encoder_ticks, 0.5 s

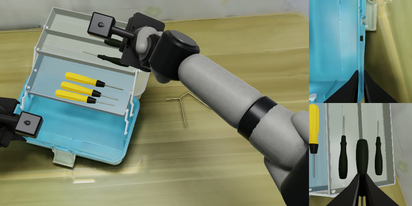R joints -53 6 -55 -62 9 37 -29, 615 49 166, 43 37 -82, 89 -32 32, 7. L joints -36 52 -43 -73 -10 -19 -71, 451 291 71, -11 -32 -94, -96 29 1, 7. Camera 183 11 879, 38 -2 -92, -4 -100 0
1441,2111,1419,1340,2155,2473,1715,7,1637,2644,1562,1222,1929,1834,1240,7

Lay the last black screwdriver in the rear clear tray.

1459,1948,1469,1500,2038,2432,1693,0,1637,2644,1562,1222,1929,1834,1240,0
